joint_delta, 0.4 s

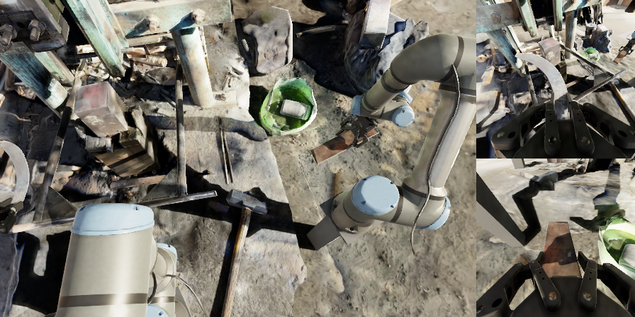R joints -132 -135 -120 -47 124 -137, 292 -600 308, 5 70 -71, 100 -8 -1, 73. L joints -27 -85 -110 -97 46 119, 445 544 735, 51 -54 -67, -73 -68 0, 27. Camera -48 129 1520, 37 -21 -91, -49 -87 0

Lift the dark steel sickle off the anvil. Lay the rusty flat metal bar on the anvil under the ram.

R630615358675583730489 L500500500500500500473
